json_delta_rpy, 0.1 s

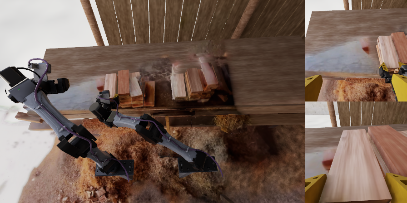R 420 280 101, 98 -1 -20, 0 -100 2, 75. L 339 463 361, 76 0 -65, 0 -100 0, 93. Camera -129 11 959, 50 -1 -87, -4 -100 -1

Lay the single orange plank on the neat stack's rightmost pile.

{"right": {"position": {"x": -0.4, "y": -0.5, "z": 11.0}, "grip": 0.91}}
